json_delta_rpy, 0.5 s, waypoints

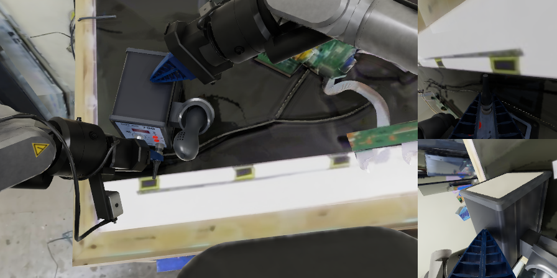R 459 77 145, 1 79 -61, -34 -57 -75, 0. L 346 103 30, 4 -58 -81, 22 80 -56, 16. Camera 141 18 720, 32 -3 -95, -11 -99 0

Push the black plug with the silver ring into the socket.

{"right": {"position": {"x": -1.4, "y": -1.6, "z": -5.9}, "rotation": {"roll": -0.4, "pitch": 0.3, "yaw": 0.0}}, "left": {"position": {"x": 6.1, "y": -2.0, "z": 1.5}, "rotation": {"roll": 0.5, "pitch": 2.4, "yaw": -1.8}, "grip": 0.00}}
